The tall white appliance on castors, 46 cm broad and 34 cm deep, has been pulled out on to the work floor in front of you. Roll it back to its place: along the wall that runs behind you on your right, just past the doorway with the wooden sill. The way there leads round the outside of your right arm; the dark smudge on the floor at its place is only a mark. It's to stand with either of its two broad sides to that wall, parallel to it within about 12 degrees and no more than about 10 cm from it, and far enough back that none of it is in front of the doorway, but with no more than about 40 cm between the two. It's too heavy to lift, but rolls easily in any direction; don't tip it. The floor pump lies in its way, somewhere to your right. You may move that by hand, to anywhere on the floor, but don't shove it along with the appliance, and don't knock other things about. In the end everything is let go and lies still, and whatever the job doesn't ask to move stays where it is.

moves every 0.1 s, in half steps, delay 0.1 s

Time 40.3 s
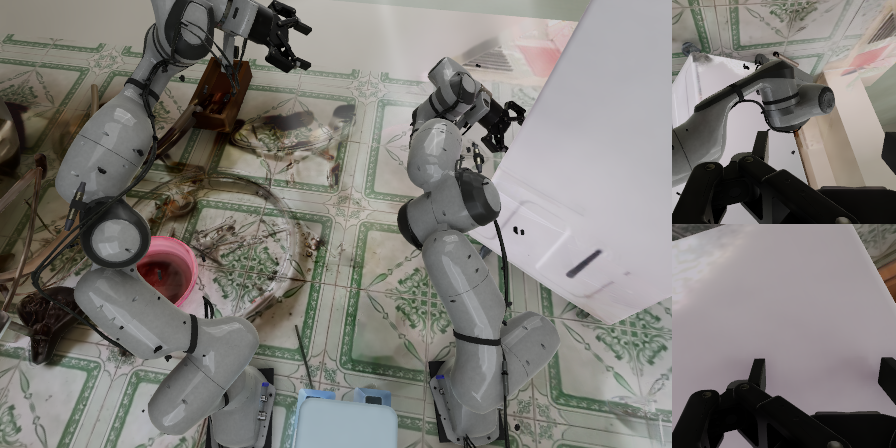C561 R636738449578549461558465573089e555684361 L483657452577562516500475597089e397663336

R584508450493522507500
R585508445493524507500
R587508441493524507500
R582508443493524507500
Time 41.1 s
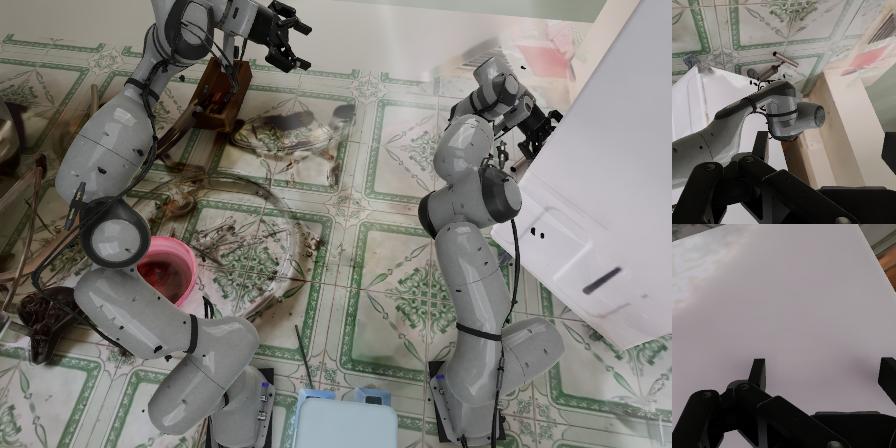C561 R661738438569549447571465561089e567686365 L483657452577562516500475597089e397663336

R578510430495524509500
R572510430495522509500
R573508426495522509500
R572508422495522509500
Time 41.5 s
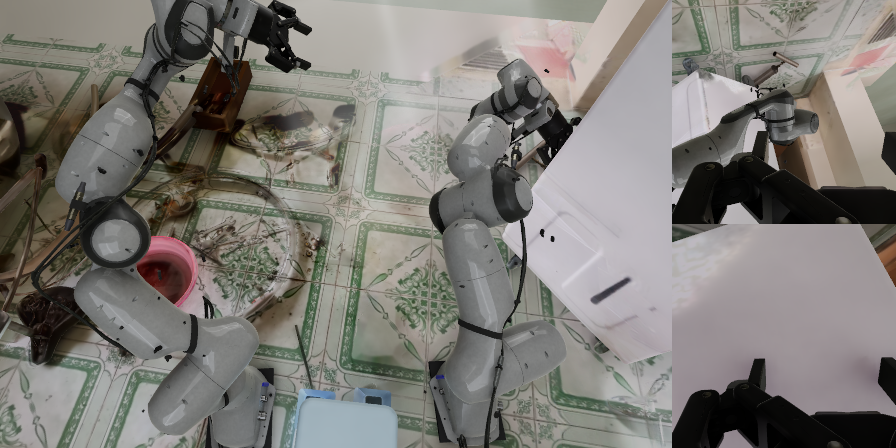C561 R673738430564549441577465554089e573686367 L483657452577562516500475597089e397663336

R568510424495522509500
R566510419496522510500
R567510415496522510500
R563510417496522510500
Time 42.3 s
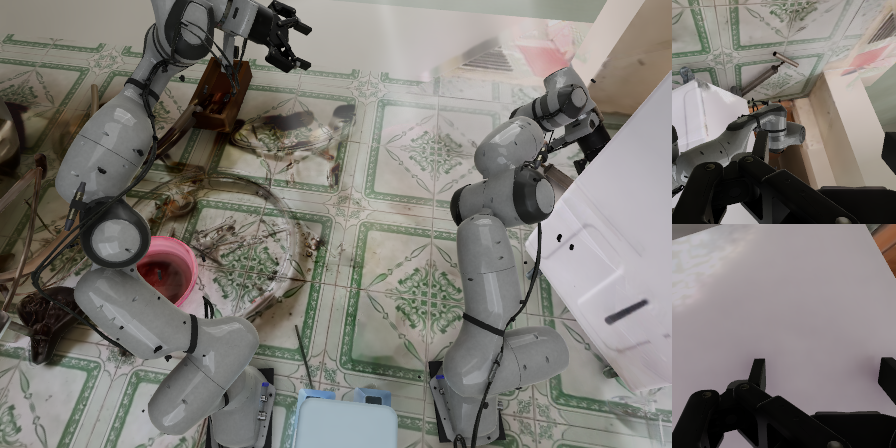C561 R694738413553549431585465540089e584687367 L483657452577562516500475597089e397663336

R528514434498514511500
R522514444499512510500
R515514451499510510500
R514514456499508510500
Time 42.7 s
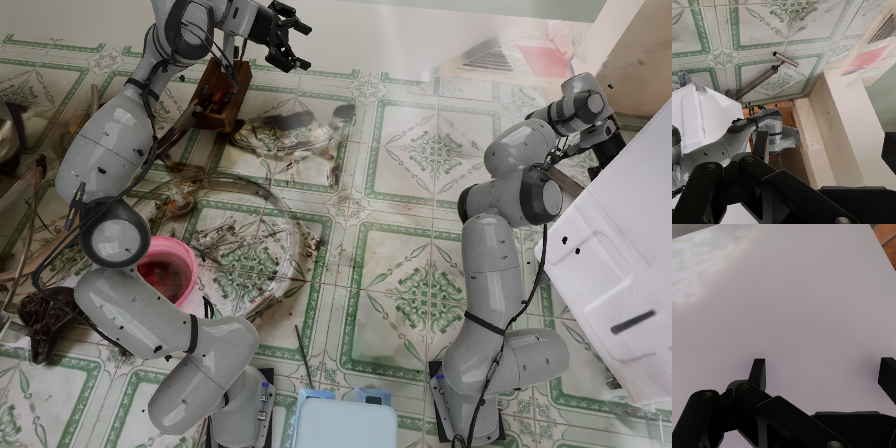C561 R700738406548548427587466535089e588687367 L483657452577562516500475597089e397663336

R511514458499508510500
R510514460499506510500
R511514458500508511500
R511514458500508511500
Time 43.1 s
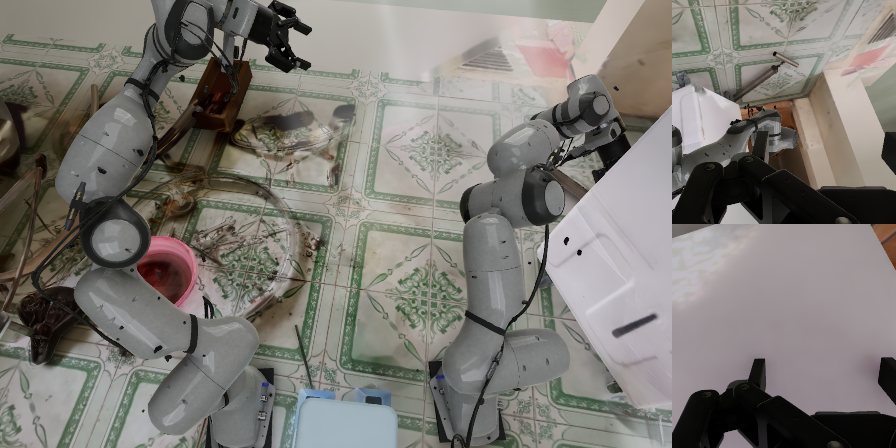C561 R702737403547548426588466533089e589686367 L483657452577562516500475597089e397663336

R512516457500508511500
R511516458500508511500
R508516461499506510500
R504516466499504510500
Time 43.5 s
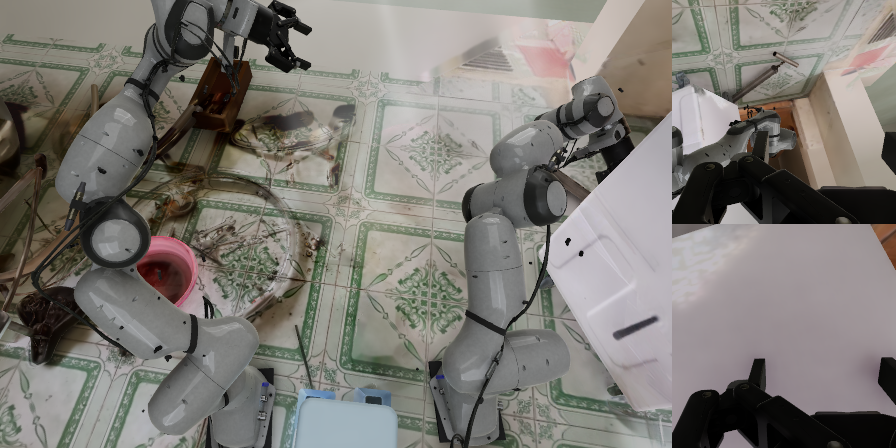C561 R703737401545548425588466531089e590686367 L483657452577562516500475597089e397663336

R502516472499504510500
R499516475500504511500
R498516476500504511500
R498516476500504511500
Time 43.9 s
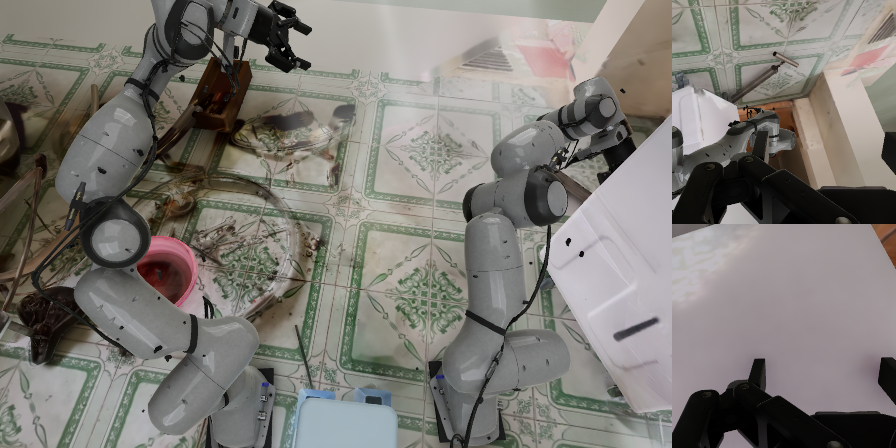C561 R704738400545549425589466531089e590686367 L483657452577562516500475597089e397663336

R499514477500504508500
R501512479500504506500
R499510483
R498508487
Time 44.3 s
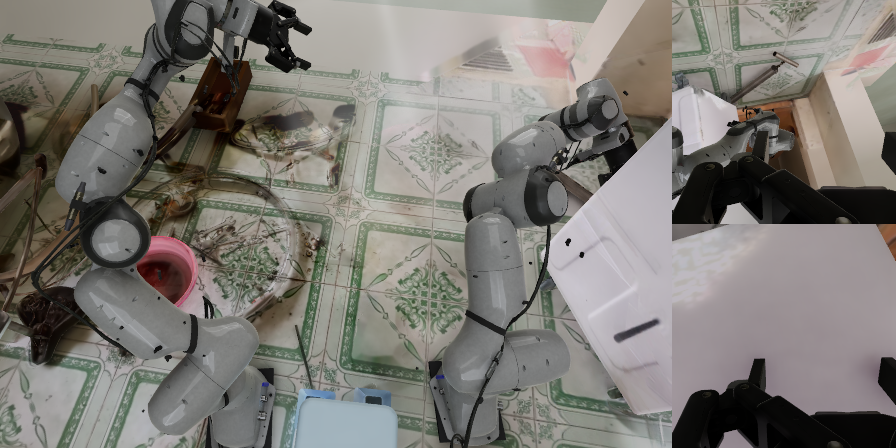C561 R704739399543550425590468530089e590686367 L483657452577562516500475597089e397663336

R497504492
R497502497
hold
hold
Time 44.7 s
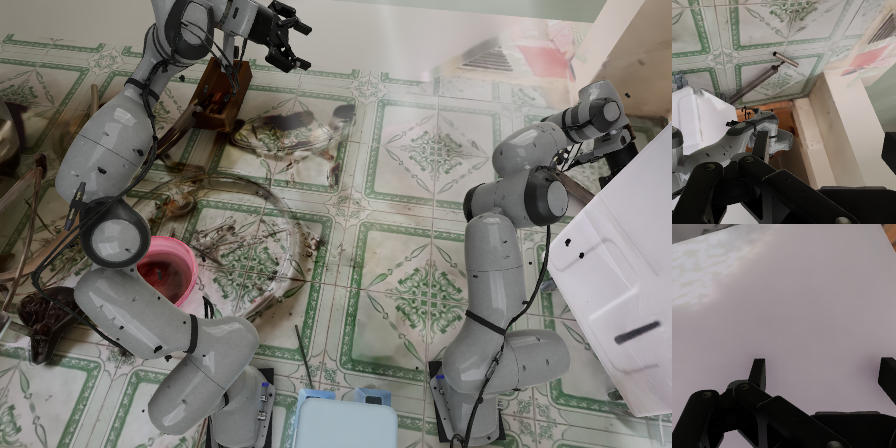C561 R704739397542550424590469529089e590686367 L483657452577562516500475597089e397663336

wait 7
R516498479500504500500
R532498456500510500500
R549498431500514500500
R564498410500520500500
R567500404500520500500
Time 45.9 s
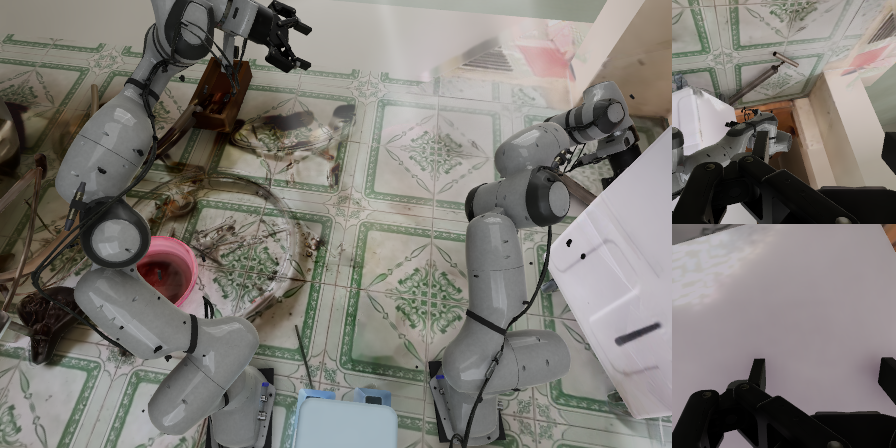C561 R707739394539551423591469526089e593686367 L483657452577562516500475597089e397663336

R568500397497522500500
R565500394497520500500
R556500407497518500500
R549500412499516499500
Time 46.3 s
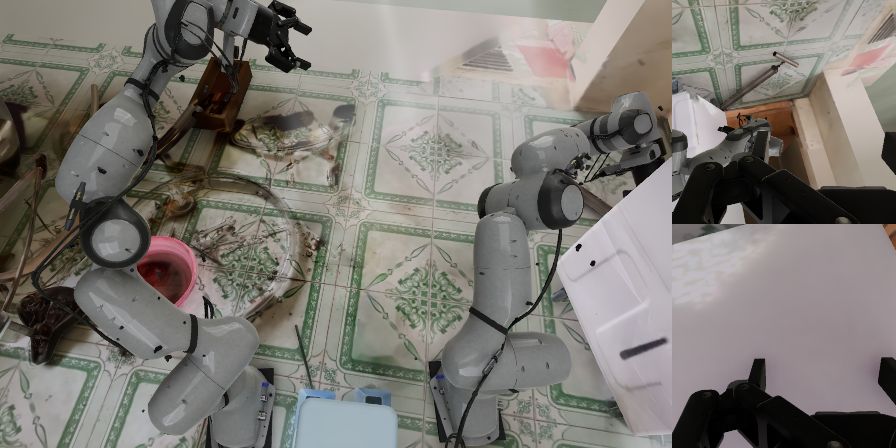C561 R715739381531551420594470518089e598686366 L483657452577562516500475597089e397663336

R547500416499516499500
R541500426500512497500
R541500426501512499500
R541500420501512499500
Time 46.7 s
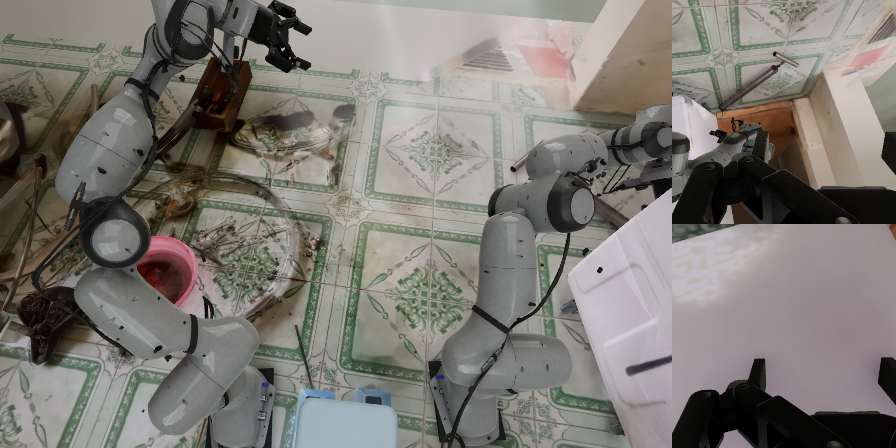C561 R722739367523550417595470509089e604686364 L483657452577562516500475597089e397663336

R538500423501512499500
R539500416501512499500
R539500408501514499500
R536500411501512499500
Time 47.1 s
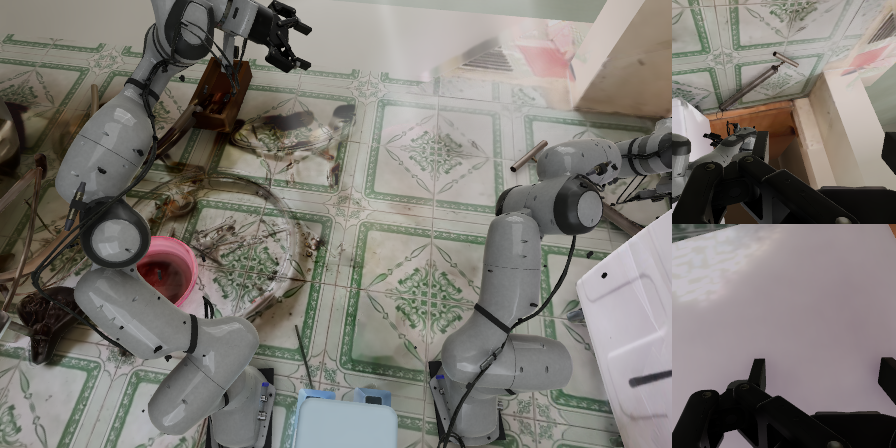C561 R726739358519550416595470503089e607685363 L483657452577562516500475597089e397663336

R533500405501512499500
R531500401500510500500
R527502408500510500500
R524500406500508500500
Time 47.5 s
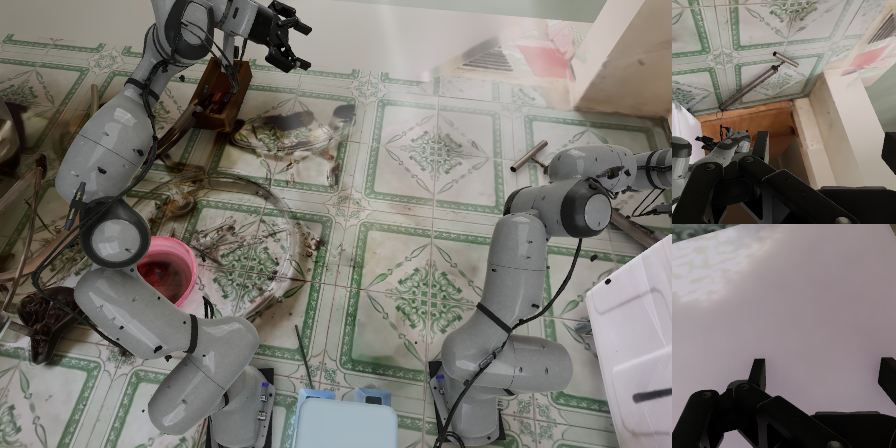C561 R730739345513550414595470496089e610684361 L483657452577562516500475597089e397663336

R524500403501508499500
R520500410501506499500
R517500407500506500500
R514498402500506500500
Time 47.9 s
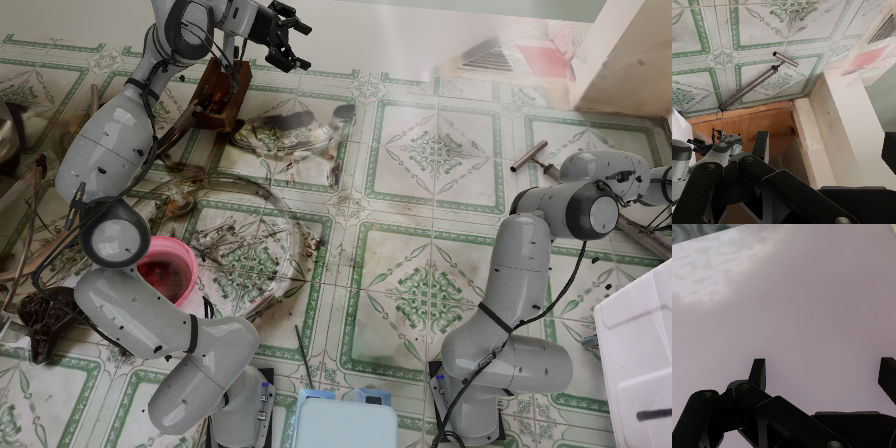C561 R732740332508551414595470491089e613683360 L483657452577562516500475597089e397663336

R513498409
R511496402499502499500
R510496398499502499500
R507496403
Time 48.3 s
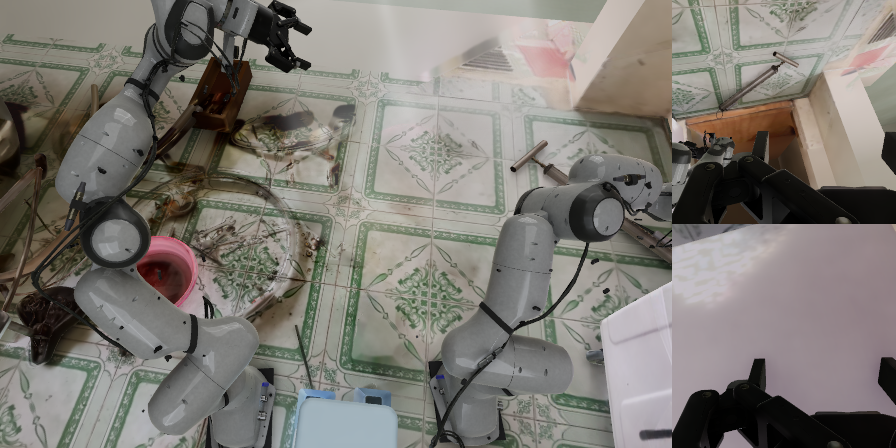C561 R733740318504551414594470486089e614680358 L483657452577562516500475597089e397663336

R507494398497502500500
R507492395
R509492402497500500500
R507490398497500500500
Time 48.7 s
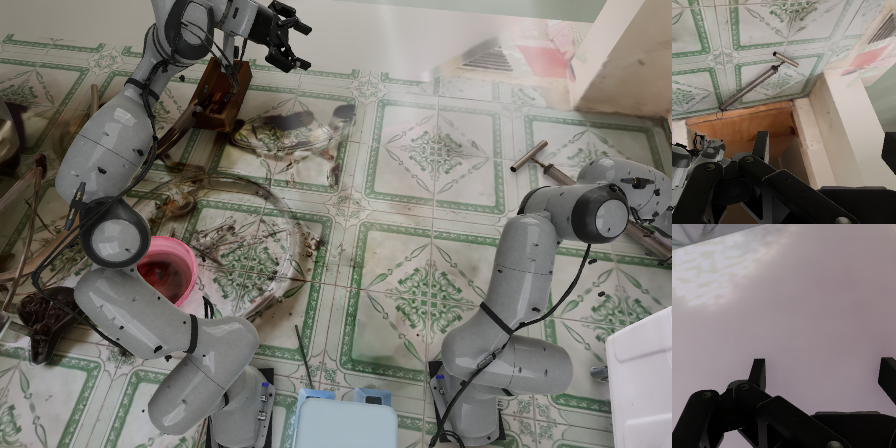C561 R732740306501552414594470483089e614678356 L483657452577562516500475597089e397663336

R507490395497500500500
R507490406
R507488406497498500500
R506488408496498499500
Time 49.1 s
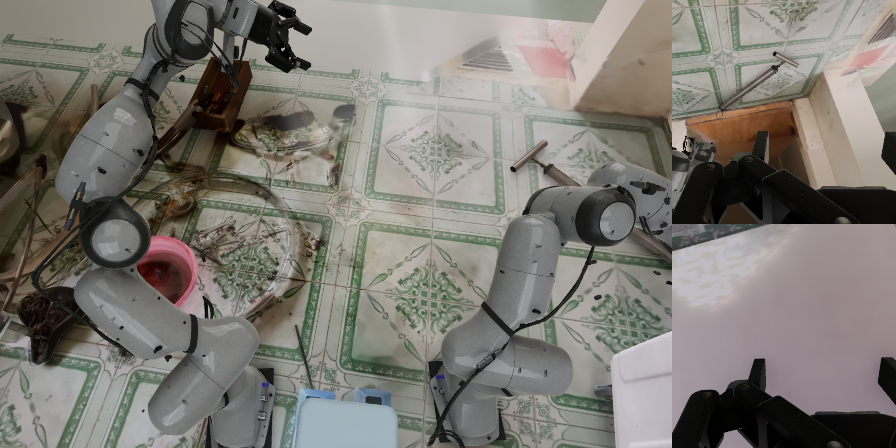C561 R731741291498552414593470480089e616676354 L483657452577562516500475597089e397663336

R508488415
R508488420496498499500
R516466471497496500500
R524444522499494501500
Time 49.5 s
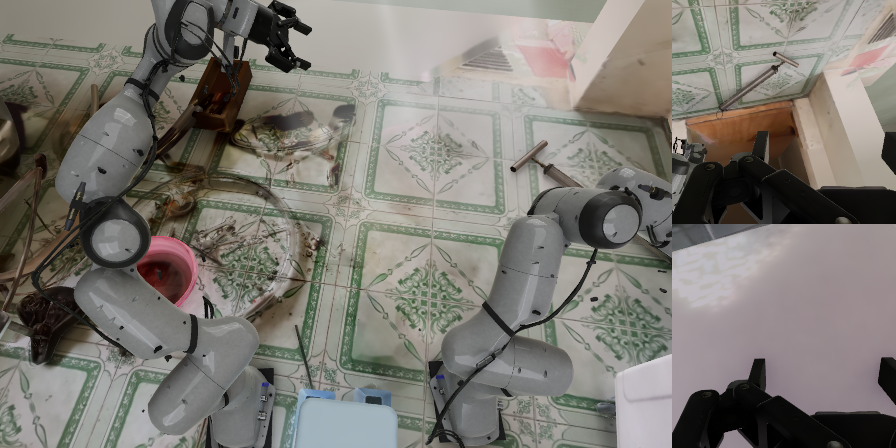C561 R730741281497551414593470479089e617675353 L483657452577562516500475597089e397663336

R527422568509484505500
R524404601516476509500
R516394610523470513500
R509392606529468516500
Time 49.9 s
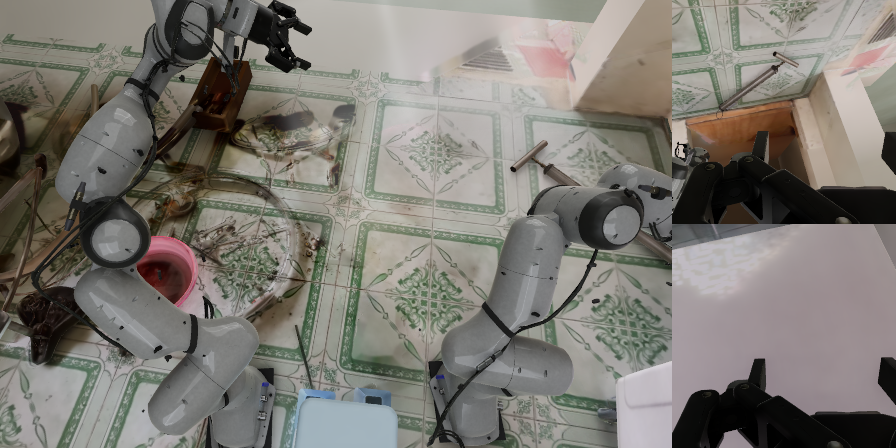C561 R731734287499554416595475483089e615671351 L483657452577562516500475597089e397663336

R504396599532466516500
R502398592533464517500
R501398591533464517500
R501398591533464517500
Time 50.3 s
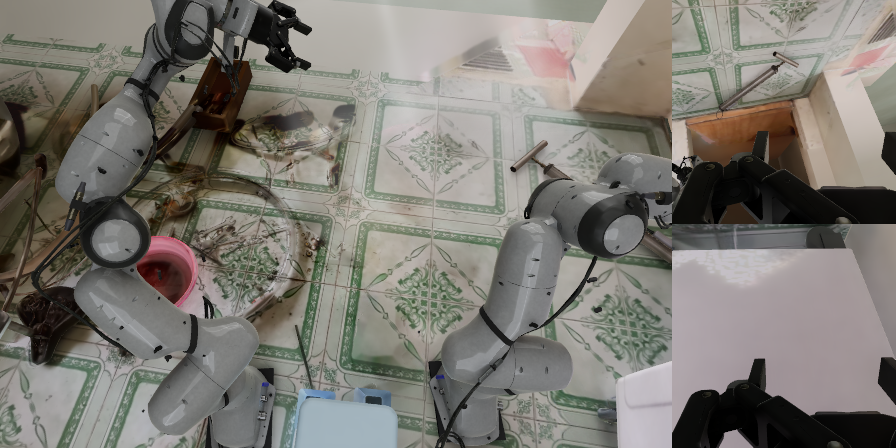C561 R730723301505567426599486494089e608660344 L483657452577562516500475597089e397663336

R501396593533464517500
R501392593533464517500
R501392593533466517500
R500392598535466516500
